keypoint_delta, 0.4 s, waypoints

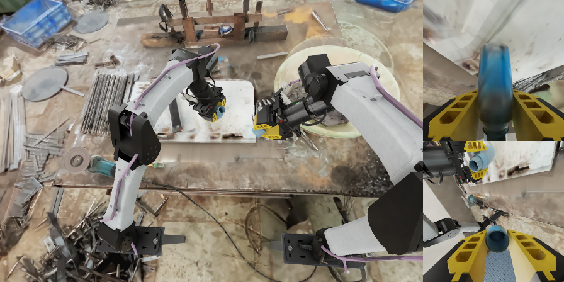R 90 488 274, -76 65 -2, 64 74 -21, 31. L -35 598 409, 34 94 -9, 54 -11 83, 39. Camera 700, -8 89 45, 100 9 0

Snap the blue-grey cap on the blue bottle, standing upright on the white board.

R509479511490467497439422497 L461507507545460442594449504
